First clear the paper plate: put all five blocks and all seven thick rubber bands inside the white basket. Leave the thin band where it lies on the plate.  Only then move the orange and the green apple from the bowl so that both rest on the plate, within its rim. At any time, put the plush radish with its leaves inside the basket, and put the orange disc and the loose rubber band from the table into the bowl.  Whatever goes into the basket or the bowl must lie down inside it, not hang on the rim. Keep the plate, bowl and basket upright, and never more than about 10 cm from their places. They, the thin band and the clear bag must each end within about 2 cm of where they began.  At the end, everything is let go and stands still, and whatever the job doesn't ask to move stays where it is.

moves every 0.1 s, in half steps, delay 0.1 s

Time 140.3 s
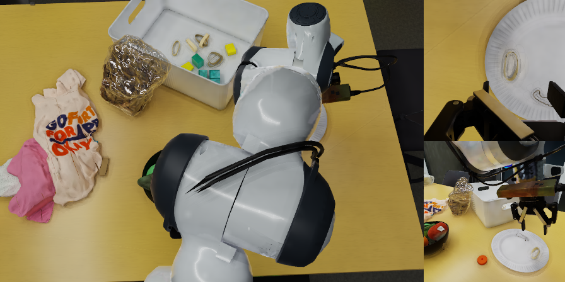C567 R568723379524597500403524500070e509606281

hold
hold
hold
hold
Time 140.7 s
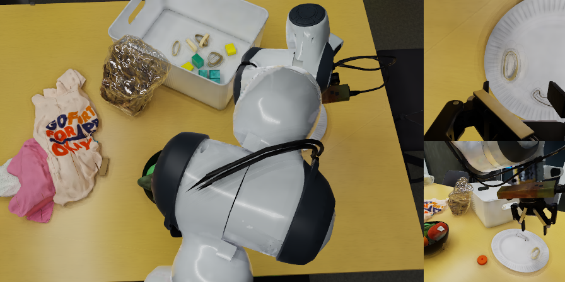C567 R568723379524597500403524500070e509606282

R510520500500502500470
R519544501500506500470
R524572500500506500473
R527594499499506502483
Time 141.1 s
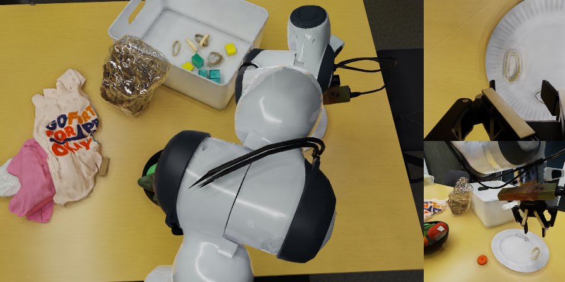C567 R569727379524597500403524502047e510608284

R522592500499504502493
R517584500
R512562501
R508546503
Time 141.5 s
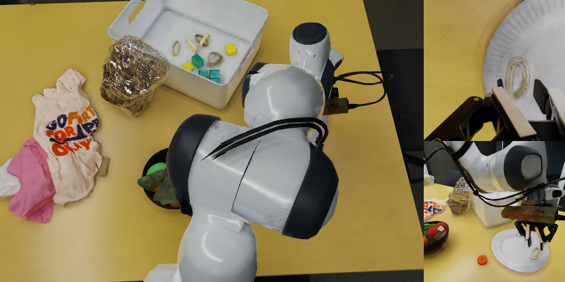C567 R572740379524597499403524503040e513611291

R506530502
R506522502
R506512502
R506506502
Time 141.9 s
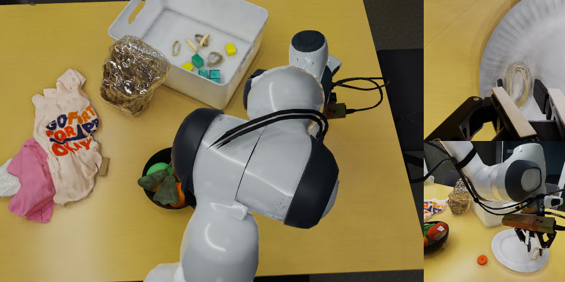C567 R573744379524597499403524503040e514613294

R506502502
R503500502
R503500502
hold
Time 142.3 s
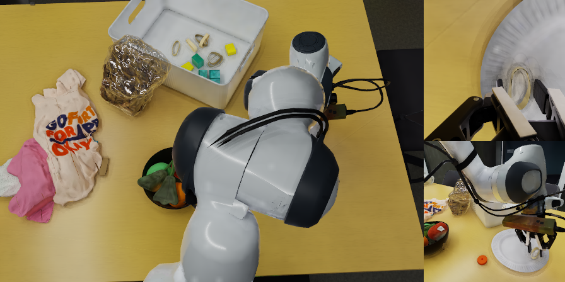C567 R573744379524597499403524503040e514613294

hold
hold
hold
hold
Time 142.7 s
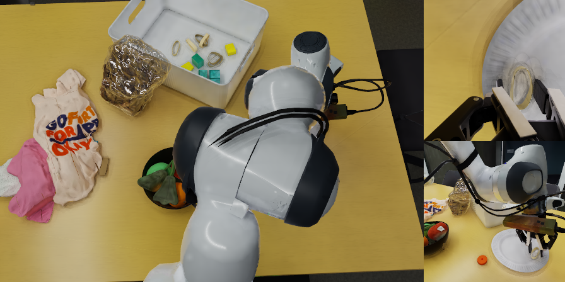C567 R573745379524597499403524504040e514613294

hold
hold
hold
hold
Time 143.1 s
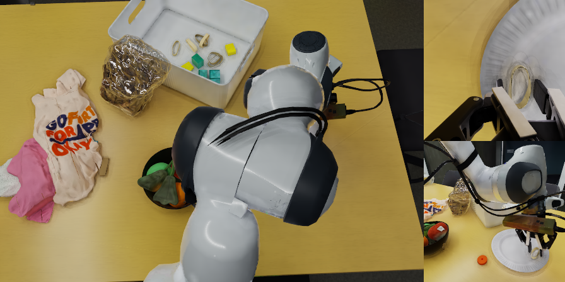C567 R573745379524597499403524504040e514613294

R501498498500500500460
R501498498500500500460
R500500500500500500463
R498500499500500500473
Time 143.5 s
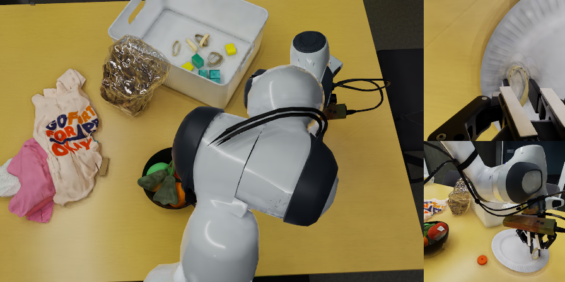C567 R573745379524597499403524504026e514613294

R498500499500500500474
R498500499500500500474
R498500499500500500474
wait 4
R501476498
R501454498
R499422497
R496398495
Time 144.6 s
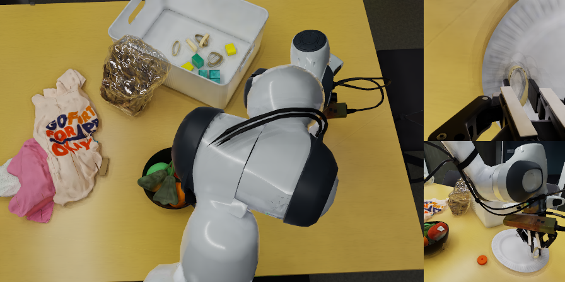C567 R574742380524597501403524504026e513612293

R495394489
R492400487
R491432484
R491460484
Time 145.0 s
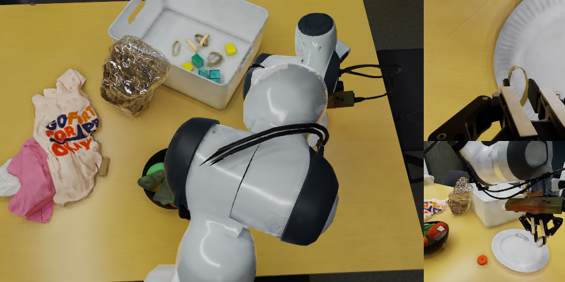C567 R574727381525597501403525505026e512609287

R493482485
R495494487494500501490
R495496487494500501490
R495496487494500501490
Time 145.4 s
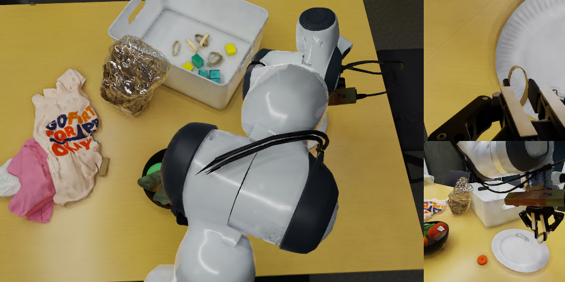C567 R574727380525597501403525505026e511608285

R496494488
R498492492
R501492496
R501494498
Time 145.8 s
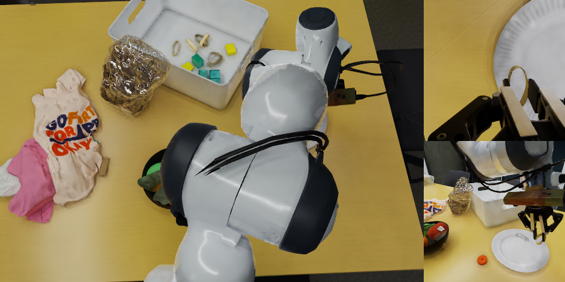C567 R573726379524597499403524504026e511608285

hold
hold
hold
hold
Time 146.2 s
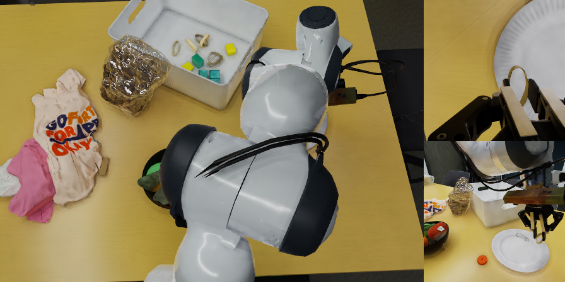C567 R573726379524597499403524504026e511607284

R500474500
R500446500
R498396503502498501490
R494358508
R472340529504496501490
R449338550503496502490
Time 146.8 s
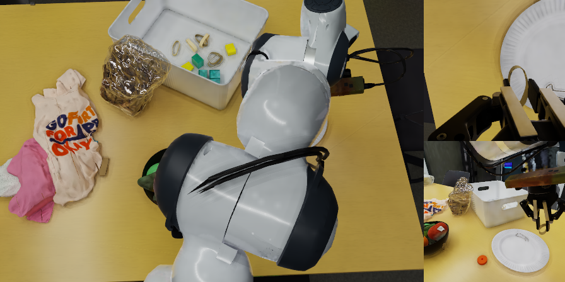C567 R573709380525597499403525503026e509605279

R417374584503494502490
R398410609503494502490
R386458630
R382490642503500502490
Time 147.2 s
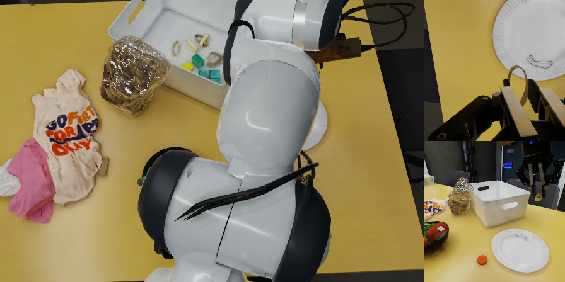C567 R557689393524597503403524498026e506605279

R385510652
R387520656503502502490
R390520659
R388520661503502502490
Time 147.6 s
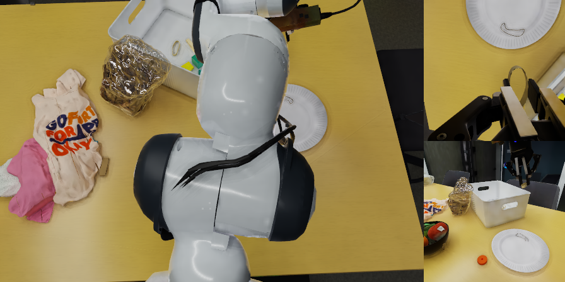C567 R540689410524597505403524496026e503609289

R391538658
R393558655503502502490
R412602634
R430640615503502502490
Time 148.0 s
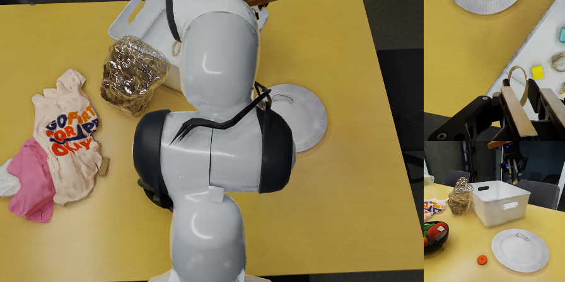C567 R521696429523597507403524493026e500620305

R460670582
R481684562508504503490
R497670547508504503490
R502652533509504501490
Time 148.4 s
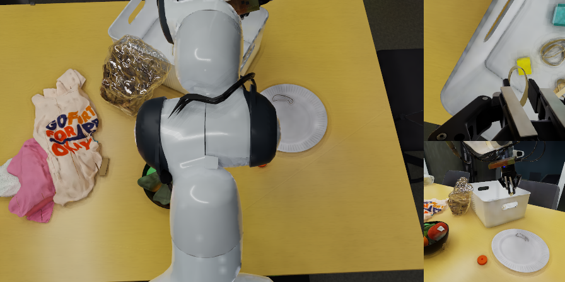C567 R517718436523597506403523492026e499628314

R504620522509504501490
R506596516509504501490
R505572513509504501490
R506556512507504500490
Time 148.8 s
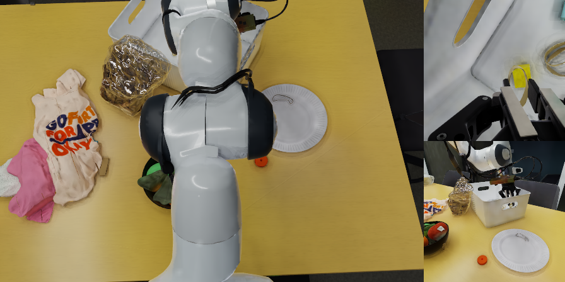C567 R517733437522597507403522492026e499634318

R506540512507504500490
R506528512507504500490
R506522512507504500490
R506518512507504500490
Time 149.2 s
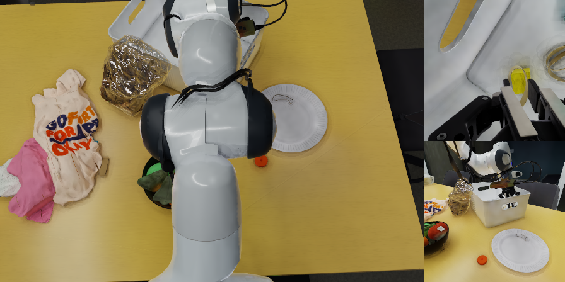C567 R517736437522597507403522491026e499635319

R506518512507506500490
R506518512507506500490
R506518509506504499490
R504514505
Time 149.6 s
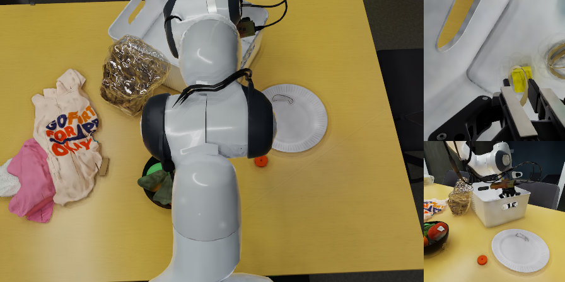C567 R518737438522597509403523493026e499635319

R501508503
hold
R497496501
R497496501
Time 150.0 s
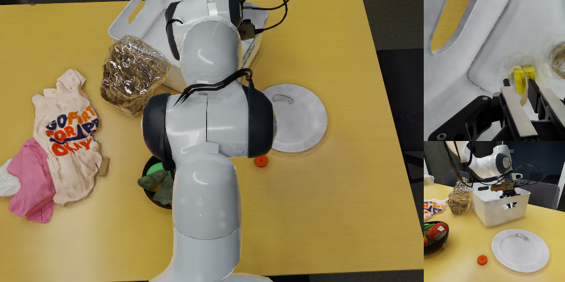C567 R518739439523597509403523494026e499636319

R498496499
R498496499
R500496500
R500496500
R501496498
R501496498
R500496500
R498496499
hold
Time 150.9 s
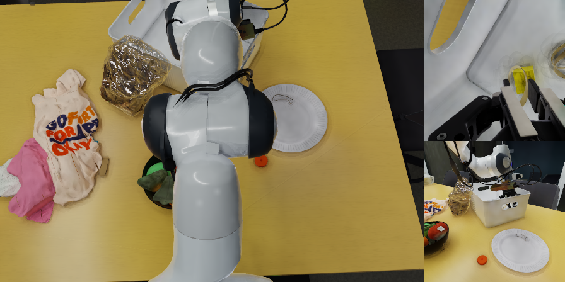C567 R518738439522597510403523494026e500636319

hold
hold
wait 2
R501500498499500502514
R501500498499500502514
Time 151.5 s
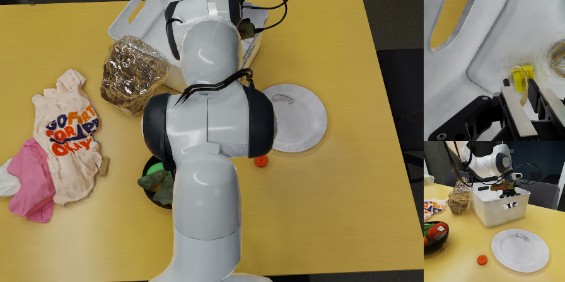C567 R518738439522597510403523494026e500636319

R501500498499500502514
R499500497500500500507
hold
hold
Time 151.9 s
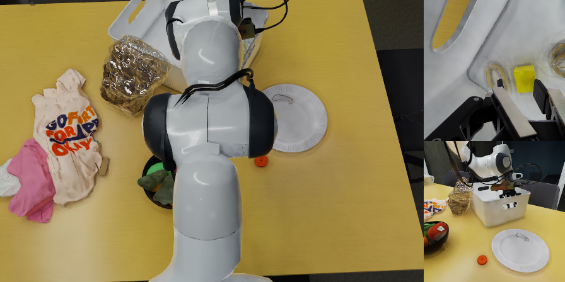C567 R518738439522597510403523494040e500636319

hold
hold
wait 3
R499472497
R499442497
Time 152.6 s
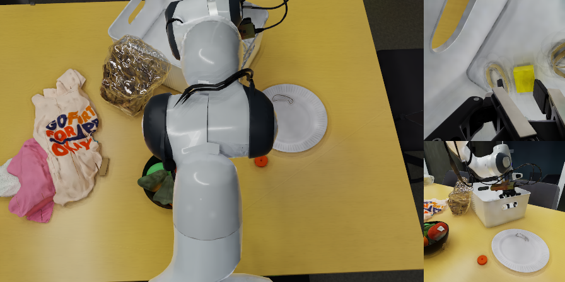C567 R518738439522597510403523494040e500635318

R499392497
R499354494
R494328481499504502500
R487318469498508503500
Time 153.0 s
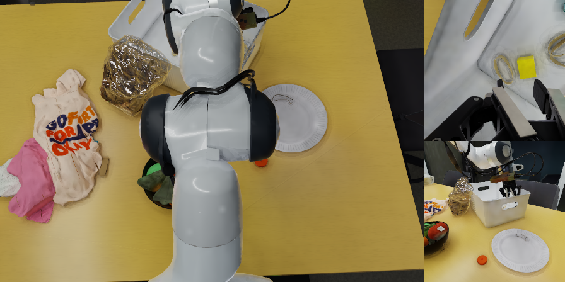C567 R518720438523597510403524496040e499629314

R473342430499526509500
R459368398503544514500
R446418360505564518500
R439458331506578519500
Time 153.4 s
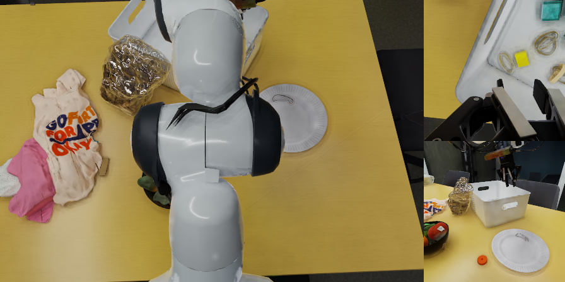C567 R514697428520598509403519513040e499618302

R440488313507588522500
R440504305507592522500
R442508309510596524500
R445508316513596524500
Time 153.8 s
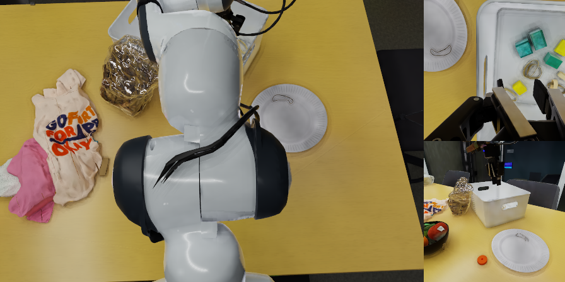C567 R505695403514599502416510554040e498607283

R444506318516596523500
R441504318517596524500
R438502316518592523500
R435500316517586521500
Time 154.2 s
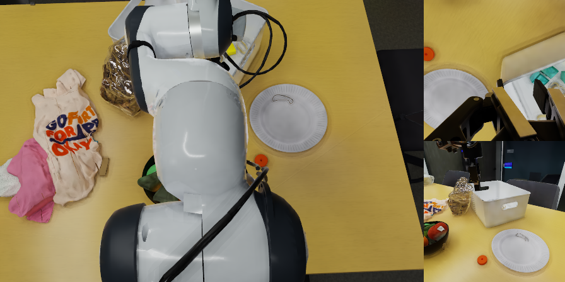C567 R497696376505600502450501586040e499601258

R435502316515570517500
R437504317514556515500
R443516336515536510500
R450528351513522506500
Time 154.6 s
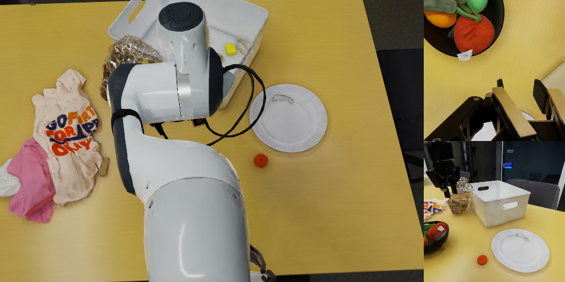C567 R488698349501600504477497597040e500603232

R462544393511512505500
R470554431510508507500
R479540471510506507500
R485520497507506507500
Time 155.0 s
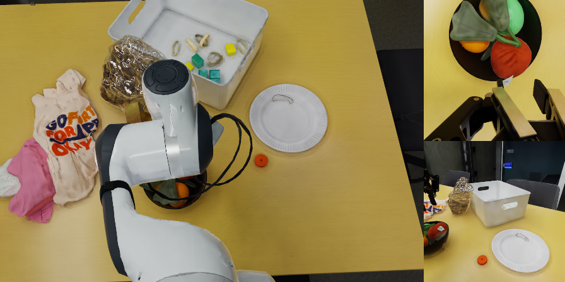C567 R485706333501600506481494598040e501608215

R485502511505504506500
R485490519505504506500
R484488520505504506500
R484488520505504506500
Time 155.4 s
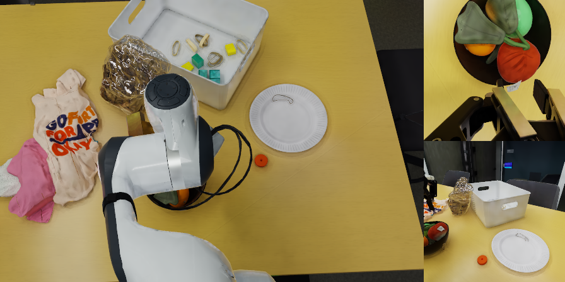C567 R485707332501600507481493598040e501610213

R486490517504502505500
R489492512
R492494509
R495496507
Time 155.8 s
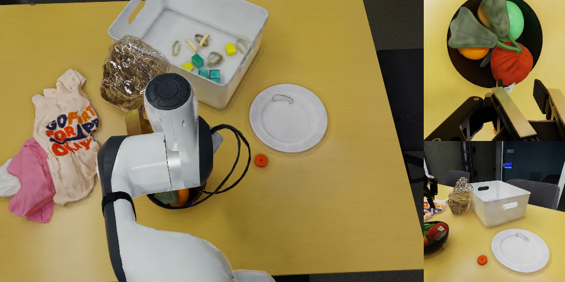C567 R483706334499600509482491598040e501609213

R499498504
hold
hold
hold
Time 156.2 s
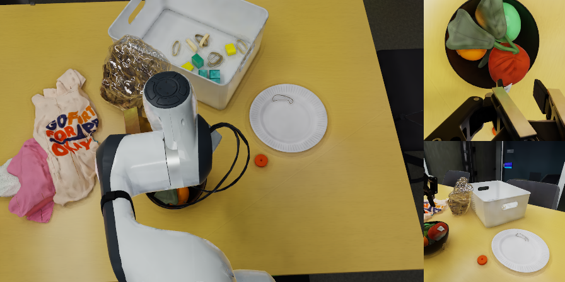C567 R483706335499600509483491598040e501609214

hold
hold
hold
hold
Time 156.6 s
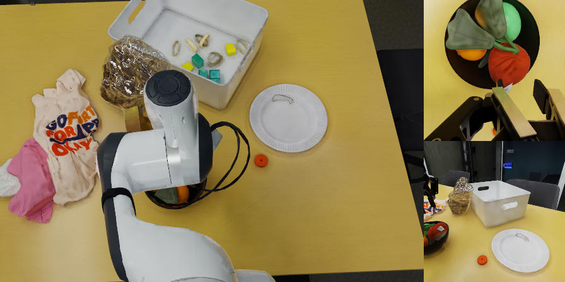C567 R483706335498600509483491598040e501609214

hold
R502526501500506500540
R501554506500512500540
R502590508500516500540
R500618510500520500535
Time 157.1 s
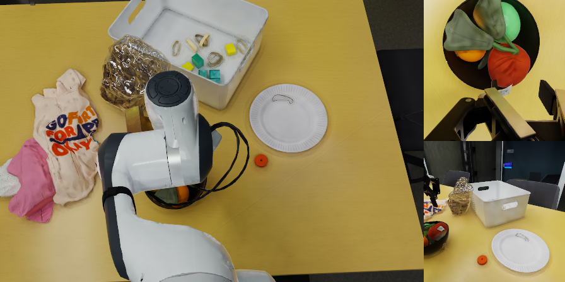C567 R483710336498600509486491599061e501607218

R501618506498514499526
R502606504499510497517
R505582503501506498508
R505562503
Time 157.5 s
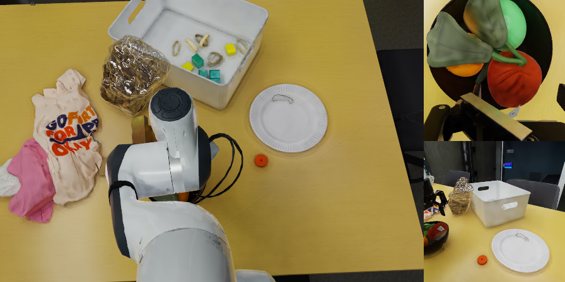C567 R482725336499600508491492599087e499604227

R506546502
R507536500
R507524500
R508516498
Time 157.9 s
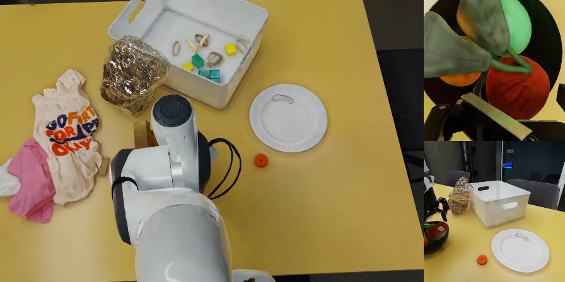C567 R482731337498600508491492599087e498602233

R508508498
R508506498
R508504498
R509504497
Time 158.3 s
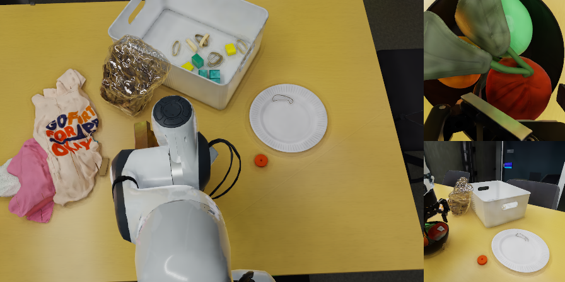C567 R482731337498600508491492599087e498602234

R508504496
R505504496
R502500497
hold
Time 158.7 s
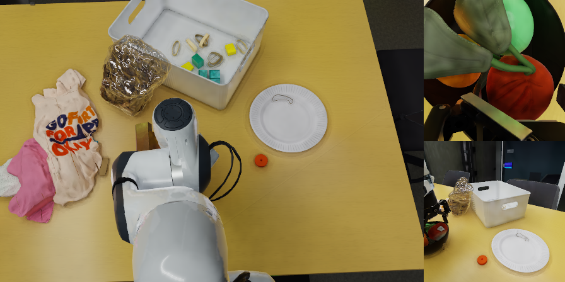C567 R483732337499600509492491599087e497602234

R501496498
R501496498
hold
hold
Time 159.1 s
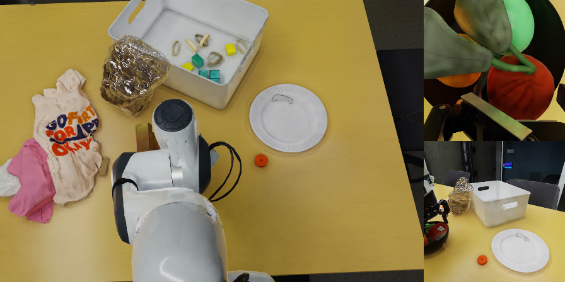C567 R483732337499600509492491599087e497602234

hold
hold
hold
hold
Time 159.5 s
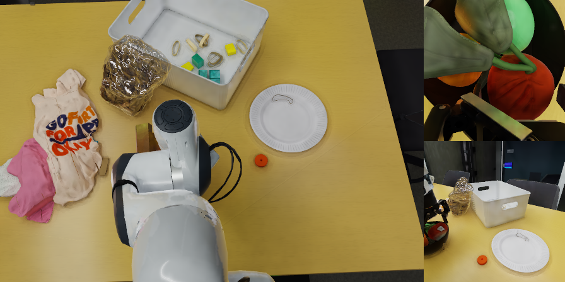C567 R483732337499600510492490599087e497602233

R500500500498500499460
R500500500498500499460
R500500500498500499460
R500500500498500499460
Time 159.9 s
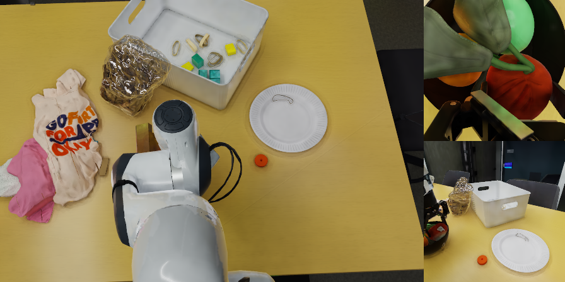C567 R483732337499600510492490599064e497602233

R500500500498500499460
R500500500498500499460
R500500500498500499460
hold
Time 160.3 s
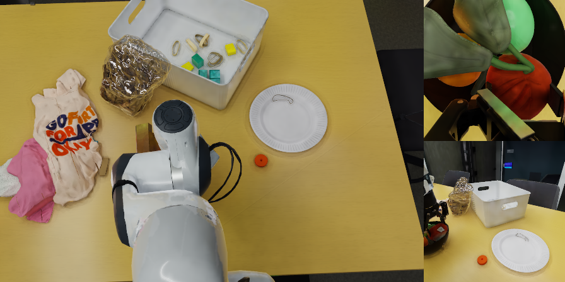C567 R483732337499600509493490599064e497602233

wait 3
R500478500
R500456500
R501422503
R501392503
R502378501
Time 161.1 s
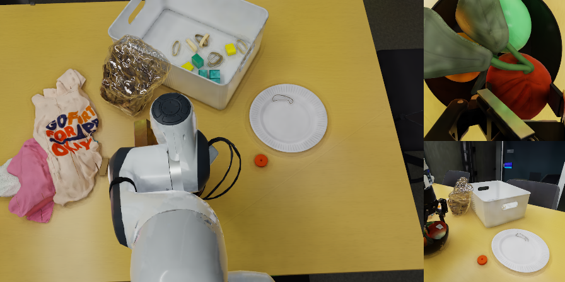C567 R483725337500600507493493600064e497603228

R503374499
R504392498
R504410498
R506442499
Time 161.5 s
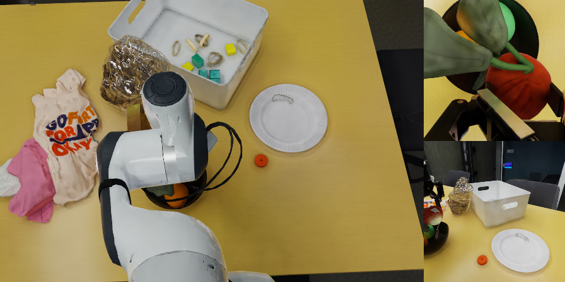C567 R482707337500600508493492599064e498607218

R504470501
R504488501
R503496502
R503498502
